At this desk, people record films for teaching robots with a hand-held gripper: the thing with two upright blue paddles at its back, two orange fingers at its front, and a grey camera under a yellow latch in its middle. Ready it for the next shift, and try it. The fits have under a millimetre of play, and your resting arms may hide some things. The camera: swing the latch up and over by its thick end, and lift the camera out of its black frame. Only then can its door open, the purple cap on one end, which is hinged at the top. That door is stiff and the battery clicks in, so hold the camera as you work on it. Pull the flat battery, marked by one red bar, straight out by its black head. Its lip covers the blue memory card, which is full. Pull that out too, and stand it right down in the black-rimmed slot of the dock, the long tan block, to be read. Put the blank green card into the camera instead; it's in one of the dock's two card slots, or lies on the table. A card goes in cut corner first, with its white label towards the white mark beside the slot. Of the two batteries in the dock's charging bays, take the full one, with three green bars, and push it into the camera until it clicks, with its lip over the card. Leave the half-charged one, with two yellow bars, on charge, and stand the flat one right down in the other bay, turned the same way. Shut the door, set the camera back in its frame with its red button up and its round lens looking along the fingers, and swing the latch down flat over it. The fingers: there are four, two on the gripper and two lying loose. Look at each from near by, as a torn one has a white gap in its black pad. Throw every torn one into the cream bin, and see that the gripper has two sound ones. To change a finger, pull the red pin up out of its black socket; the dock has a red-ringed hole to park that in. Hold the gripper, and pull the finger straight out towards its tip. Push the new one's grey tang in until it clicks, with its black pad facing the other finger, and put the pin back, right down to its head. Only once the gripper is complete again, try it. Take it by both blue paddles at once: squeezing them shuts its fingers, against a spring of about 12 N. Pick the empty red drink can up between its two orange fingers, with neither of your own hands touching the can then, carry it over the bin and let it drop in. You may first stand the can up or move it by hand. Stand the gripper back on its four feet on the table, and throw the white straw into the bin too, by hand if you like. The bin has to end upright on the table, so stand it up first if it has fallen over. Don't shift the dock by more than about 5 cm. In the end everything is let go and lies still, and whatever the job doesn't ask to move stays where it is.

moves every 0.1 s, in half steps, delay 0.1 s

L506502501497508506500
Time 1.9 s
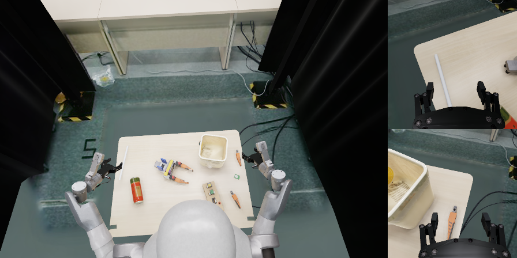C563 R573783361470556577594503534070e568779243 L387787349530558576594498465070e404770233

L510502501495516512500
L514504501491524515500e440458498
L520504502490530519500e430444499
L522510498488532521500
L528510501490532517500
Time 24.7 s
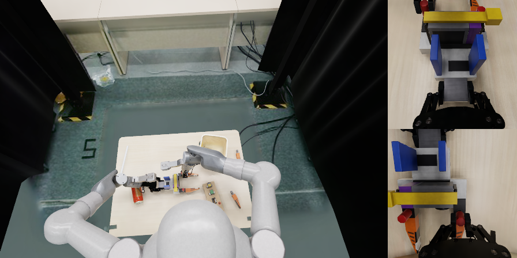C563 R479809338475597498493500600013e567725311 L449820323577564506508500400036e379723266

R534422477500486500490
R560424457502476498490
R568444458502476498490e567432490
R558460463502478500490e557442487
R558468465502480498490
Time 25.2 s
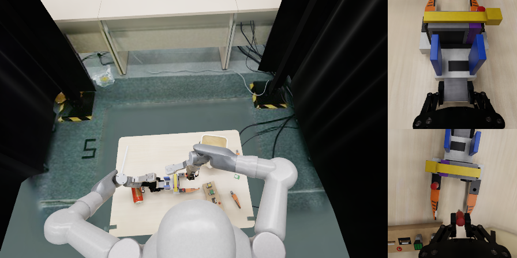C563 R489793329475597494477501597013e579713310 L449820323577564506508500400036e379723266

R538478477500488498490
R541486474500486500490
R552490463500480500490
R560490457500478498490
R539492473502486500490
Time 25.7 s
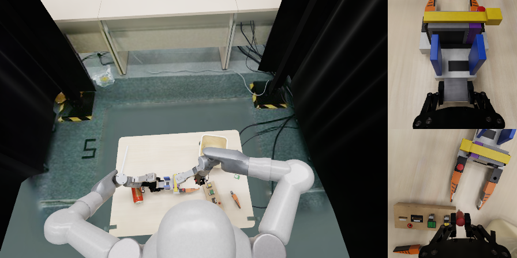C563 R501789320477597490461501592013e590705306 L449820323577564506508500400036e379723266

R541500472500486500490
R552508461500482500490
R560510455500480500490
R541506470500486500490
R539514473498488500490
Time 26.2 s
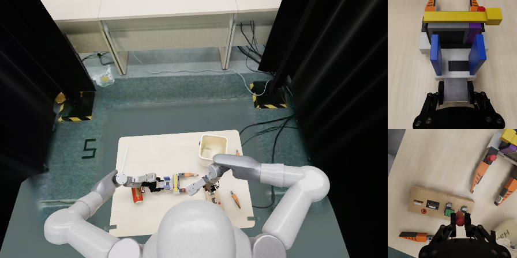C563 R513789311479597487447500585013e600703299 L449820323577564506508500400036e379723266

R546526464498482500490
R554532457498480500490
R537520469498488500490
R533524473498490500490
R535532473500486500490
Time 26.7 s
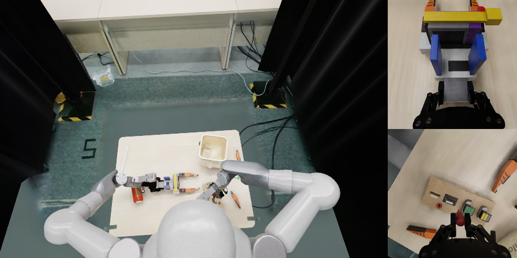C563 R523795304481597484435500576013e607703294 L449820323577564506508500400036e379723266

R535534469498488500490
R529528475498492500490
R522522480498494500490
R513520485
R509520491500498502490
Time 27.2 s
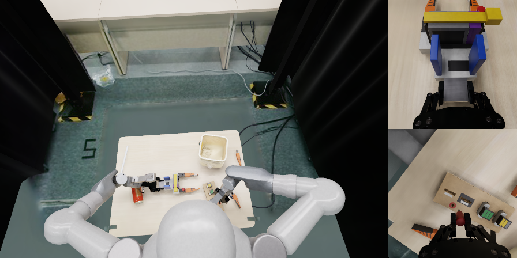C563 R529802299482597482429500570013e611705290 L449820323577564506508500400036e379723266

R507518493
R507516493e498498502
R505514492498498500490e496498504
R504512496
R504512498
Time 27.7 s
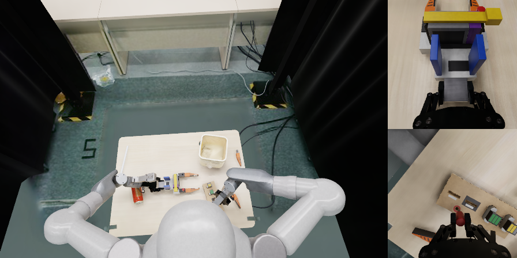C563 R531805297481596481428500569013e611706289 L449820323577564506508500400036e379723266

R505514494
R502508496
R502504496
hold
hold
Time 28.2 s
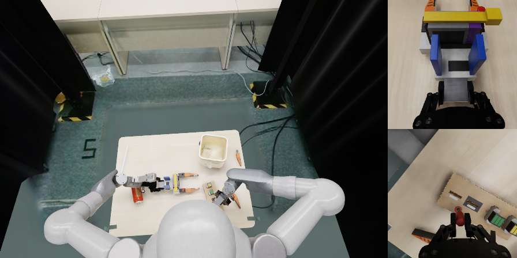C563 R531807297482596481428500569013e611706290 L449820323577564506508500400036e379723266

R502506500
R504510502500498500490
R504510502
R502506500
hold
hold
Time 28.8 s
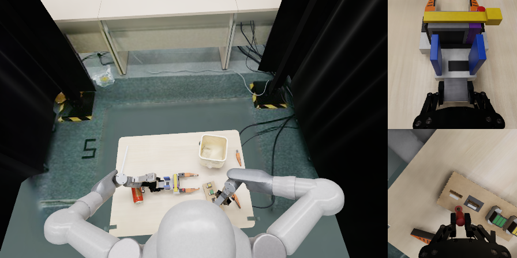C563 R532809297482596481427500568013e611707290 L449820323577564506508500400036e379723266

hold
R500504500
R500506500
R500506500
R500506498
R500510498
R500512500
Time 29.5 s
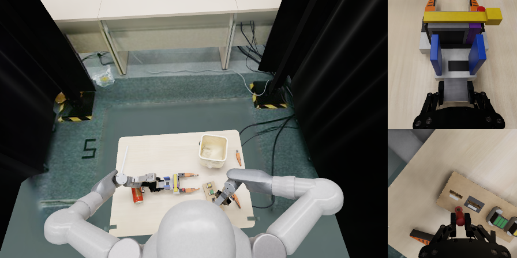C563 R532810297482596481427500568013e610707290 L449820323577564506508500400036e379723266

R500508500
hold
hold
hold
R500506500
R500512500
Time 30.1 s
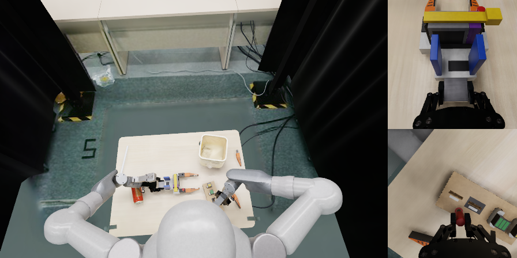C563 R532812297482596481427500568013e610708291 L449820323577564506508500400036e379723266

R500514498
R500512498
R500508498
R500508500
R500508500
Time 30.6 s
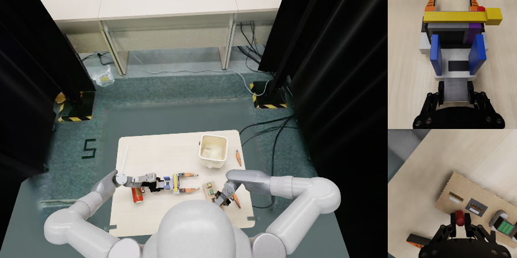C563 R532814297482596481427500568013e609709291 L449820323577564506508500400036e379723266

R500506500500500498514
R500502500500500498509
R500500500500500500507
hold
hold
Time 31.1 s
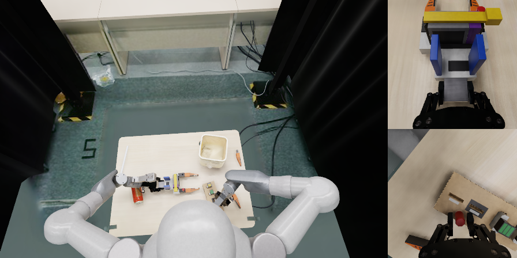C563 R532815297482597481427500568022e609709292 L449820323577564506508500400036e379723266

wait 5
R500472500 L492500499
R498446502 L482500498
R471446525502504500500 L480502500
R452462544504506498500 L482502502
R443470549504506498500 L482500502
R463480531 L484500502
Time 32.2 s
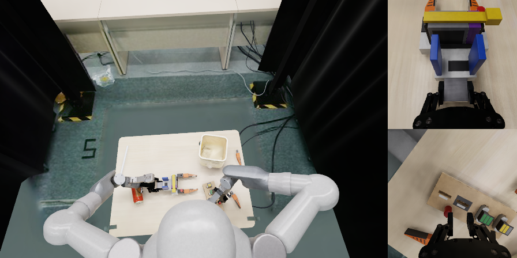C563 R526806302482597481430501571022e606706294 L446820322577563505507500400036e379723266

R461486532502506498516 L484502504
R450488540500512498516 L484502504
R439486547502512498510 L482502504
R459492530500508498500 L484500504
R457496528500512498500 L490500503
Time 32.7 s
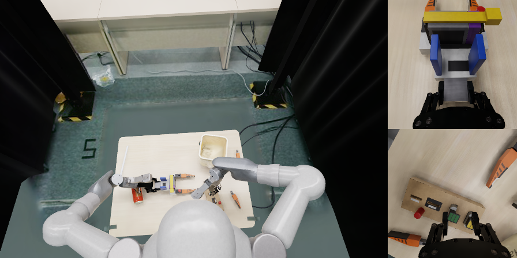C563 R515803311482597484436501577037e596706302 L444820322577563505507500400036e379722265

R448500537500518498500 L494502503
R438500544502520498500 L494502503
R457500530502514498500 L496500504
R457502528502516498500 L496500504
R448506537500524498500 L496502504
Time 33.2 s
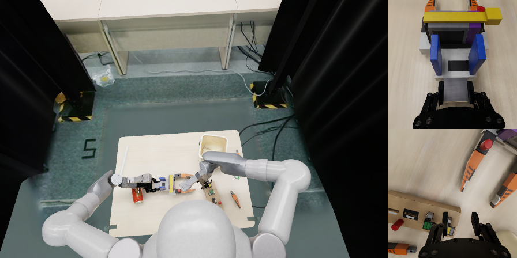C563 R504803320483598488448502586037e586709308 L443820322577563505507500400036e378722265

R442508539500524498500 L496502504
R442512539502526498500 L496500504
R440516541502530498500 L496500504
R453514528500522498500 L496502504
R460514520500520498500 L496502504
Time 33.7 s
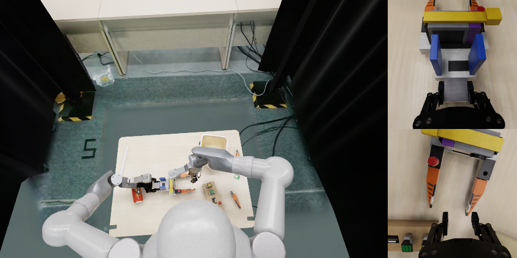C563 R491806331483598494471501596037e574715311 L443820322577563505507500400036e378722265

R462514523502522500500 L496500504
R464512519500520500500 L496500504
R473510513500516500500 L496502504
R479512508500510500500 L496502504
R484514502 L496500504
